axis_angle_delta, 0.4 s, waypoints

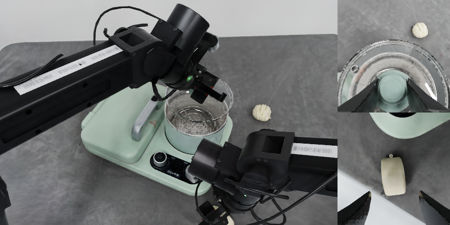R 129 -106 86, 7 3 -100, 57 -82 2, 55. L 358 -66 223, 46 -46 -76, -70 -71 0, 30. Camera -40 17 629, 62 -2 -78, -3 -100 0

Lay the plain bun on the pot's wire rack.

right position: 0.1 0.1 -5.0; rotation: 0.11 0.09 0.99 6.9; gripper: 5.6
left position: 0.0 0.0 0.0; gripper: 1.8
